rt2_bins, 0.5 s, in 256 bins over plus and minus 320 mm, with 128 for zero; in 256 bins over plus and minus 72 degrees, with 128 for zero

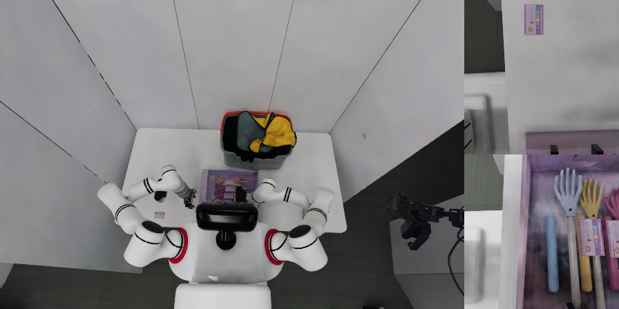R 236 -83 34, 0 23 -97, 100 -1 0, 8. L 242 179 119, 0 -12 -99, 100 -4 1, 42. Camera -104 -16 1292, 46 1 -89, 2 -100 0

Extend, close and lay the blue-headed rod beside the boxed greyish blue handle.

0 128 129 124 128 128 128 255 115 179 113 137 128 127 80
